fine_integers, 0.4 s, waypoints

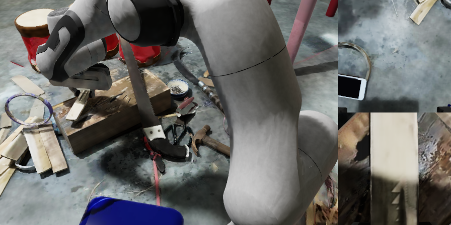R 638 -149 132, 0 0 -100, 67 75 0, 37. L 321 303 299, -5 1 -100, -2 -100 -1, 78. Camera -124 -8 729, 61 -38 -69, -54 -84 -2
63816,-14862,13176,11198,29352,32,3729,32051,30346,29931,-31342,323,806,7800

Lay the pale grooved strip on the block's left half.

64144,-15780,13181,14804,27705,36,0,32051,30346,29931,-31342,323,806,7800
